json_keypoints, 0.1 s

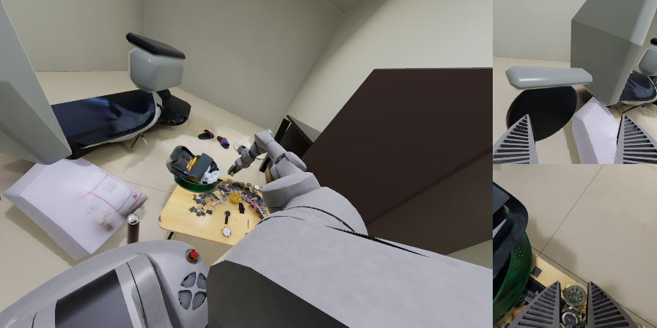R 447 -700 65, 30 -4 -95, -22 -97 -3, 35. L 347 259 234, 94 -3 -34, 9 -94 32, 119. Base. Head -52 45. Camera 38 -29 653, 39 -77 -51, -66 -62 43
{"right": {"points": [411.5, -695.4, 179.7, 453.3, -673.2, 66.0, 441.0, -727.1, 64.4]}, "left": {"points": [234.1, 262.3, 275.3, 353.0, 193.5, 256.0, 340.5, 325.0, 212.1]}, "base": [0.0, 0.0, 0.000], "head": [-0.903, 0.793]}

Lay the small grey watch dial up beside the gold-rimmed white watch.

{"right": {"points": [404.4, -692.7, 184.6, 451.3, -674.9, 72.5, 439.4, -725.5, 71.6]}, "left": {"points": [234.2, 262.3, 275.4, 353.0, 193.6, 256.0, 340.5, 325.0, 212.1]}, "base": [-0.1, 0.0, -0.001]}
